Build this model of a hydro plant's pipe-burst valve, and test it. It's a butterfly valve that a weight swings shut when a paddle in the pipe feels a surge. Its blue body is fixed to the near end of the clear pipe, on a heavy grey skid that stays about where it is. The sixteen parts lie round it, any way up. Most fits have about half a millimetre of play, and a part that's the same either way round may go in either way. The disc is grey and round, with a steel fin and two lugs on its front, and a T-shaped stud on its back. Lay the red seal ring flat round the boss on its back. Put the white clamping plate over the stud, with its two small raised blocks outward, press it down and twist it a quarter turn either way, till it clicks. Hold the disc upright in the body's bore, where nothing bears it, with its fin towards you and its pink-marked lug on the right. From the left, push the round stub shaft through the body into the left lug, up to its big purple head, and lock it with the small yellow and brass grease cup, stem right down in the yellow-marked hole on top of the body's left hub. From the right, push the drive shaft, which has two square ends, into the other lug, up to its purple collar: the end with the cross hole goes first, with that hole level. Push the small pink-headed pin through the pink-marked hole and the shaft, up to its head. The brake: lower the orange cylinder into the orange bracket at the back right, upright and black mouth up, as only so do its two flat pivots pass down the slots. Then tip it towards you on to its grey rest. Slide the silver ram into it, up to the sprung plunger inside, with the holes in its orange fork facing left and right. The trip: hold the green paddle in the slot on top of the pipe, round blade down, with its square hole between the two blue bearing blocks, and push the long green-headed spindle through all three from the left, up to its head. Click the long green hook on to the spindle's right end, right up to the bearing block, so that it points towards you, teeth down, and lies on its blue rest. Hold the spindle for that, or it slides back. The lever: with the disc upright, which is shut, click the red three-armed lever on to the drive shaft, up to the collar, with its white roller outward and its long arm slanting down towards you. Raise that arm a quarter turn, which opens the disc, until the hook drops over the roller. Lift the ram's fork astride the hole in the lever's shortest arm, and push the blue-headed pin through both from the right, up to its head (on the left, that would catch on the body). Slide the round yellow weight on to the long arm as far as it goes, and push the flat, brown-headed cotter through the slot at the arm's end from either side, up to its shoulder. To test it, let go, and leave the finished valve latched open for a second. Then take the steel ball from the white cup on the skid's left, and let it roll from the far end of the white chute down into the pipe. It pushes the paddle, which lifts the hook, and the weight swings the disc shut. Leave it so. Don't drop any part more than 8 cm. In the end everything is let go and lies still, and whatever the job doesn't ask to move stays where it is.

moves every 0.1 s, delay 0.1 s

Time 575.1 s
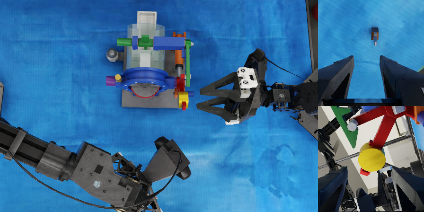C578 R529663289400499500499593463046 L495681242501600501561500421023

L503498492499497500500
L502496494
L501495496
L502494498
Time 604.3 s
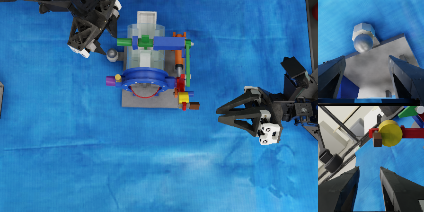C578 R539661280400499497498568573019 L476687329523596487549500587043

L501517492
L500515492
L500512493
L500511493
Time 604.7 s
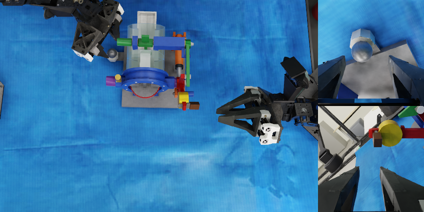C578 R539661280400499497498568573019 L477692328523596487549500587043

L499511493
L499508493
L499508493
L499508493
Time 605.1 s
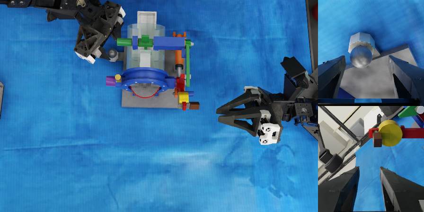C578 R539661280400499497498568573019 L478694328523596487549500587043

L498506493
L498504493
L497503493
L497503493
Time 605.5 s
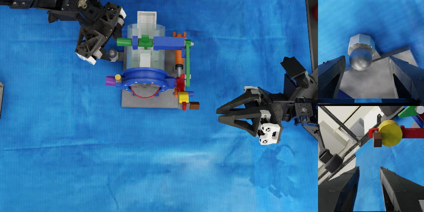C578 R539661280400499497498568573019 L478695328523596487549500587043

L498502494
L498502493
L498502495
L499501497
hold
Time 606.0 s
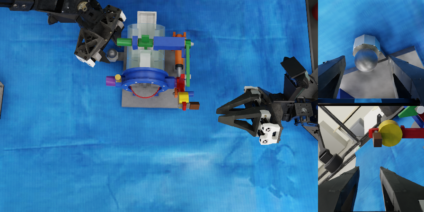C578 R539661280400499497498568573019 L478696326522597487550501586043

hold
hold
L500499501500499499460
L500499501500499499460
L500499500500500500472
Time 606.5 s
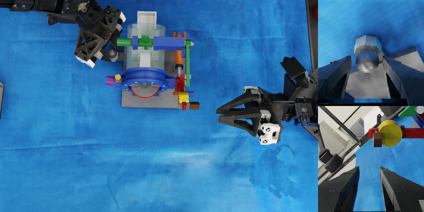C578 R539661280400499497498568573019 L478696326522597486550501586029

L500499501500500500478
L500499501500500500478
L501499501500500500478
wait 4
L500485502
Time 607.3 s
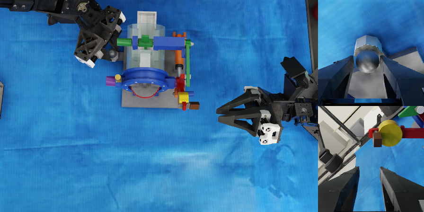C578 R539661280400499497498568573019 L478696326522597486550501586024

L500470503501501500490
L502462514504509500490
L503462526506516500490
L504464532507519501490
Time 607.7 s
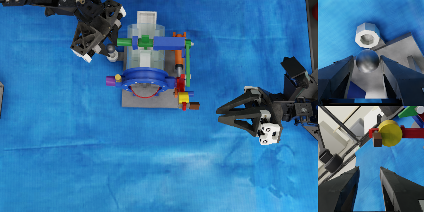C578 R539661280400499497498568573019 L477688328519597486557500582024

L504462533508519502490
L510462525510519502490
L513465519510519503490
L517470513511519503490
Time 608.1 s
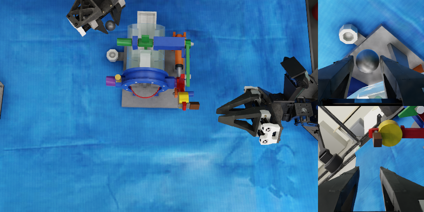C578 R539661280400499497498568573019 L479676337513599491575496566024

L520476506511520504490
L522480502512520504490
L523482502512520505490
L526483502510521504490
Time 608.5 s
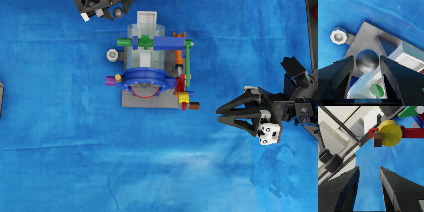C578 R539661280400499497498568573019 L485667340507600502589493546024

L529485501509521504490
L529490500509521505490
L528493500509521505490
L525499500510520505490
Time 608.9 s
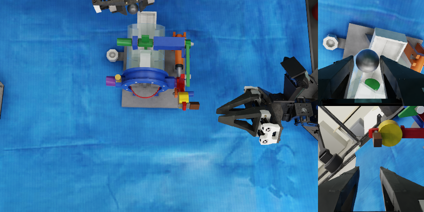C578 R539661280400499497498568573019 L493663340503599510597494524024

L522503501510518504490
L515503501507513503490
L509504501504507501490
L505506502503503499490
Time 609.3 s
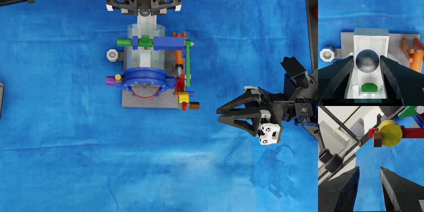C578 R539661280400499497498568573019 L499664340500598518600500502024

L504507503
L502508501
L502509500
L502509500
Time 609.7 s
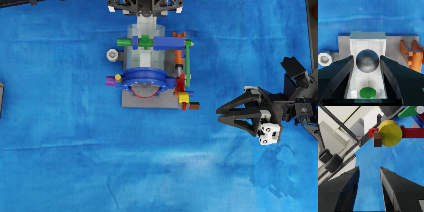C578 R539661280400499497498568573019 L500666340501598520600499500024

L501509500
L501506500
L501503500
L501502500
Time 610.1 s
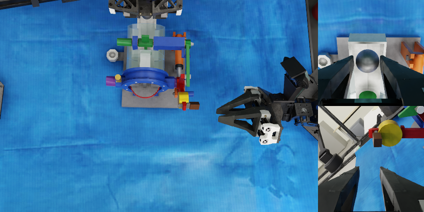C578 R539661280400499497498568573019 L500668341501598520600499500024

hold
L500504500
L500507500501501501490
L501507500
L501506500
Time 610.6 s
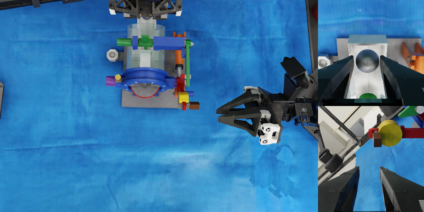C578 R539661280400499497498568573019 L500670341500598520600500499024

L501506500
L501505499
L501503499
hold
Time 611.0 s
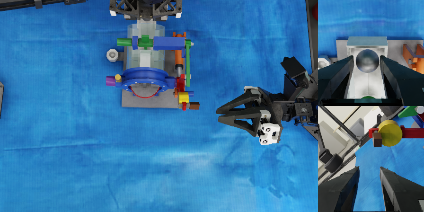C578 R539661280400499497498568573019 L500671341500598520600500499024

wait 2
L501501499501500500514
L500500500501500500508
L500500500500500500506
hold
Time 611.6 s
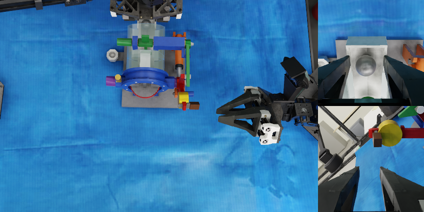C578 R539661280400499497498568573019 L501672341500598521600500499032

hold
hold
hold
hold
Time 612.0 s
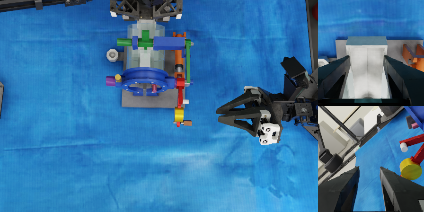C578 R539661280400499497498568573019 L501672341500598521600500499032

hold
hold
hold
hold
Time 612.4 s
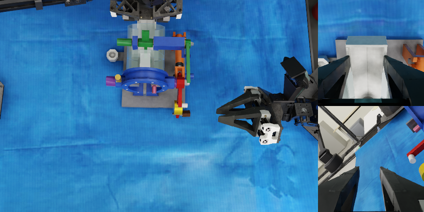C578 R539661280400499497498568573019 L501672341500598521600500499032

L500491499
L500482498
L502474497
L503467498
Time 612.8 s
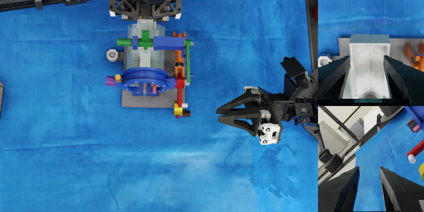C578 R539661280400499497498568573019 L500670340498598520600502500032

L504464497
L505461496501501497500
L504471496501501497500
L504479497501501496500
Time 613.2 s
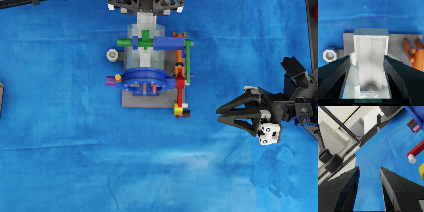C578 R539661280400499497498568573019 L500663340497598520600503501032

L504484498501501496500
L505486498501501496500
L504487498501501497500
L504487498501501497500
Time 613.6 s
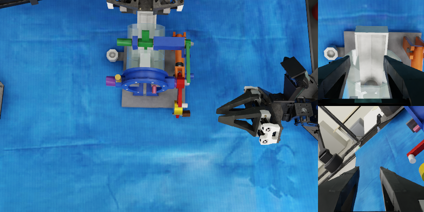C578 R539661280400499497498568573019 L500661339497598520600503500032

L503489499501501497500
L502494499
L501497500
hold
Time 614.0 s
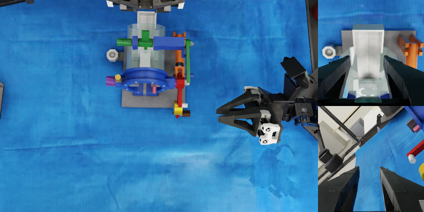C578 R539661280400499497498568573019 L500658339500598521600500500032

hold
hold
hold
hold
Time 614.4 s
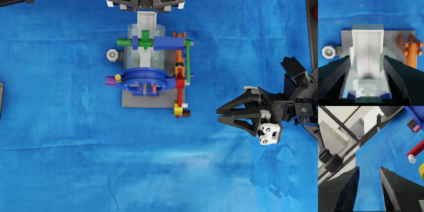C578 R539661280400499497498568573019 L500658339500598521600500500032

hold
hold
hold
hold
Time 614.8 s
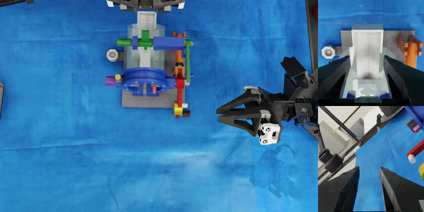C578 R539661280400499497498568573019 L501658339500598521600500500032

hold
hold
hold
hold
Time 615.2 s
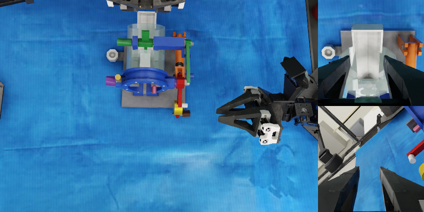C578 R539661280400499497498568573019 L501658339500598521600500500032

hold
hold
hold
hold
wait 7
done
